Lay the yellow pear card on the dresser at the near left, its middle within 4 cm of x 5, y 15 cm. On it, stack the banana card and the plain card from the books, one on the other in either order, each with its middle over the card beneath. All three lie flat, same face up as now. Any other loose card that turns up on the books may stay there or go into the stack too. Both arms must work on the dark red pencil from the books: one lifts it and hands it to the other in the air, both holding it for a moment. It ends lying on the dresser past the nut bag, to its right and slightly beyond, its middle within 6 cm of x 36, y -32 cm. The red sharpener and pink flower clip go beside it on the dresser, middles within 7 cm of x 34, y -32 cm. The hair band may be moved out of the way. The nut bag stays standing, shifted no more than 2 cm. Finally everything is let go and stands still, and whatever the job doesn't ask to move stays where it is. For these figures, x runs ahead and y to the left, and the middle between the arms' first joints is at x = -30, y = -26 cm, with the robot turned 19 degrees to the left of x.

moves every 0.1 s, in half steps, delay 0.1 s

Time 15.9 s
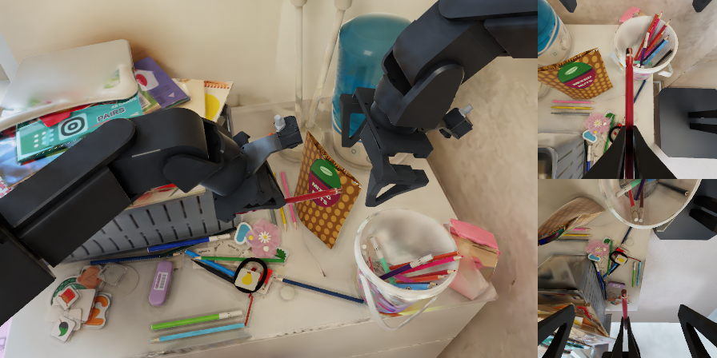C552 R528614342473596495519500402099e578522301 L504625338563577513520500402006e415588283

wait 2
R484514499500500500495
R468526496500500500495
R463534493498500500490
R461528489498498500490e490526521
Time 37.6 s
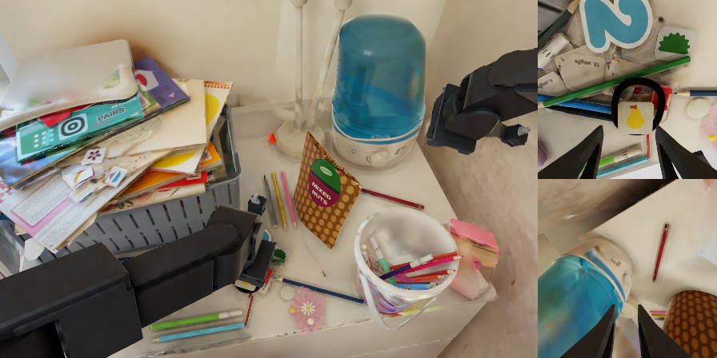C552 R571644387492590542470538412021e584545315 L488683340501600510595502470051e432608290

L510516500
L513520496
L513522494
L513518494
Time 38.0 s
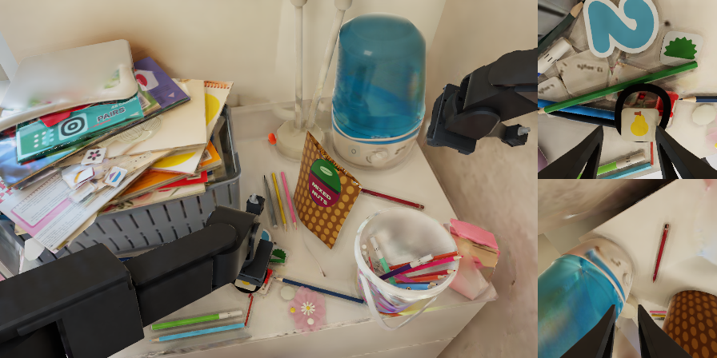C552 R571644387492590542470538412021e584545315 L487685341501599510595502470051e432609290

L513512494
L513508494
L515506495
L515506495
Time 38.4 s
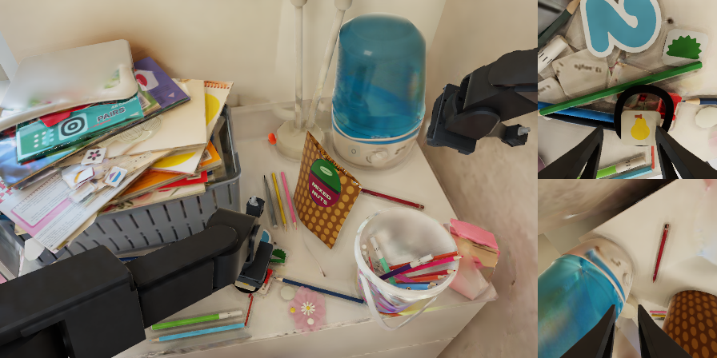C552 R571644387492590542470538412021e584545315 L488686341501600510595502470051e433610290

L511504496
L504502499
hold
hold
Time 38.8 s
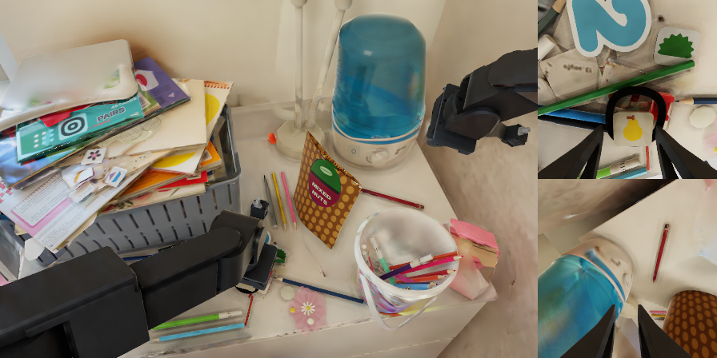C552 R571644387492590542470538412021e584545315 L489687340502600510595501469051e433610290

L500504498
L500506498
L500506498502500500495
L500504500502500500495
L501504496498500500490
L501504496498500500490
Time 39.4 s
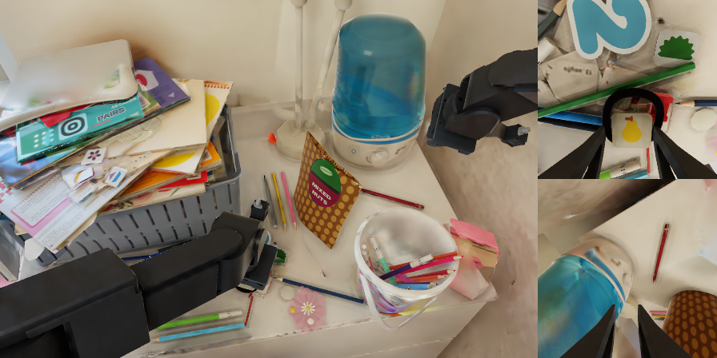C552 R571644387492590542470538412021e584545315 L489687341502599511595502469044e433611290

L500504498500500500490
L498502498500500500490
L499502496498500500490
L498502498498500500490
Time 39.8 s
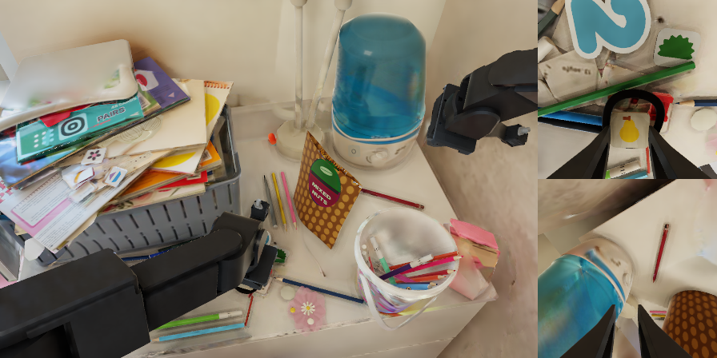C552 R571644387492590542470538412021e584545315 L489687341502599511595502469036e433611290

L500502498500500500495
L498502500500500500495
L498502498500500500495
L498502498500500500505
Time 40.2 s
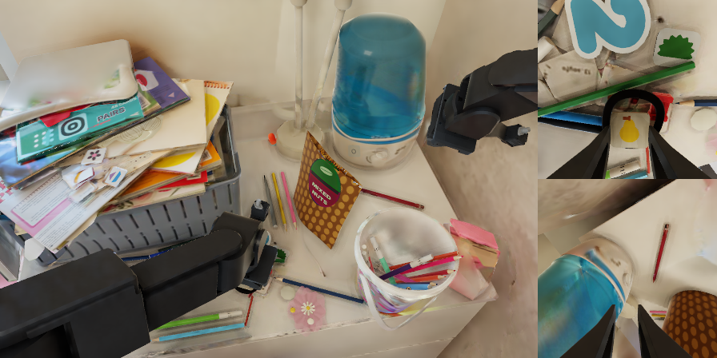C552 R571644387492590542470538412021e584545315 L489687340502599511595502469036e433610290

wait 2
L498478498
L498456498
L483444495
L467442492506504499500
R479492480494508499512 L455448490507506497500
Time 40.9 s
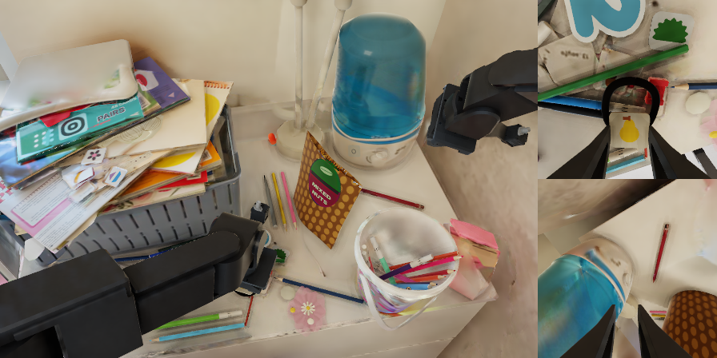C552 R571644387492590542470538412021e584544314 L488683337501600509595501468036e430609289

R461484458491516496512 L458458486505508497500
R450482459492512501507 L473466493505506497500
R439486455490510500517 L474468495507504497500
R444492449486516498516e488478490 L471472493507506497500
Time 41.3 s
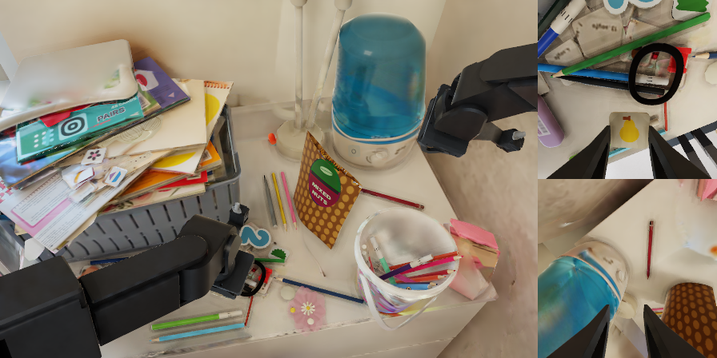C552 R567641381498593538461534415036e582540312 L480679333503600509593501464036e421605284

R437486442486514498508e488476488 L461474491507506497500
R446488460491508505500 L472476499506504499500
R452492459492508501513 L474476497504504499500
R450494452492518501513 L472476495507508497500
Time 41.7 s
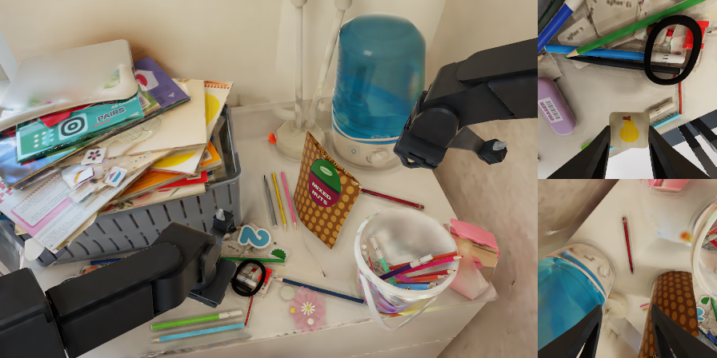C552 R558638373503595531451528417049e580536310 L474678329504599510592500461036e415603279

R433490441490514500507 L459476493507506497500
R449492456492506501500e497492495 L464480498506502501500
R454496459497506506500e511498498 L472480499506504499500
R454502451496516511500 L474480495507508497500
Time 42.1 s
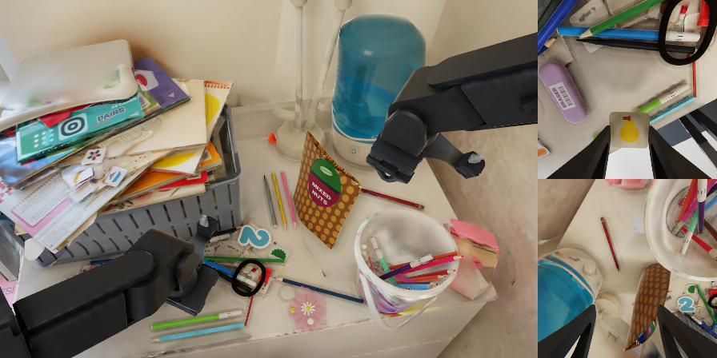C552 R548636365506596527443526422059e576533309 L468677326506599511590499457036e409602274

R447508434492516511500 L457480492506506499500
R457502456497506506500 L464482498506502501500
R451500455497504506500e500502500 L470484499506502501500
R448500450499514508500e503506505 L470486497506508499500
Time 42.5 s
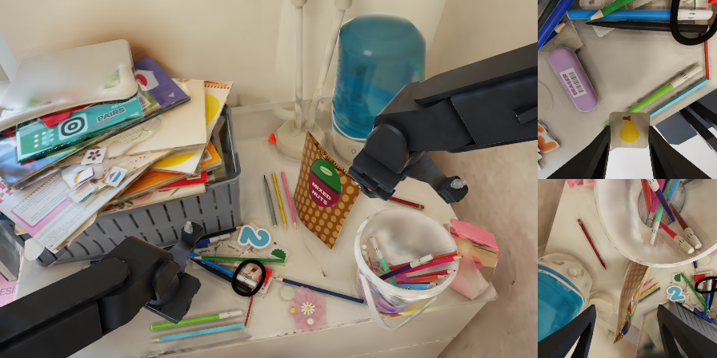C552 R541636357504597525433521429059e576532308 L462677323508599512589498454036e404600269

R435508434494514513500 L456488494506506499500
R460518448493508507500 L460490499
R460524448493506507500 L465494500506502501500
R452526441492516509500 L467496500506506501500
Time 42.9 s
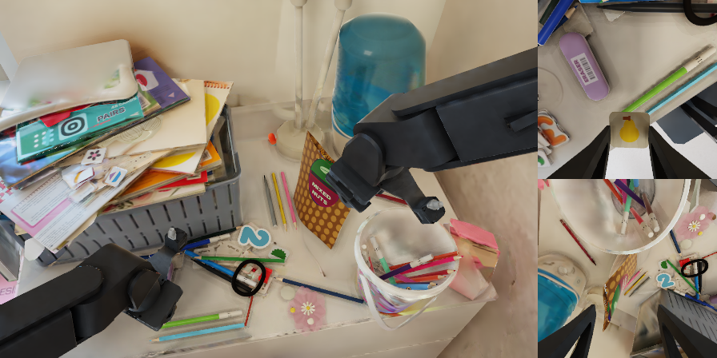C552 R532634349499597526423516439059e576532308 L456677321510598514586498450036e400598264

R439526430492514509500e488534522 L452500498504504501500
R455524447493504505500e498534522 L461496503
R459540446490508508500 L458500507
R462546451494520509500 L461504503504502501500
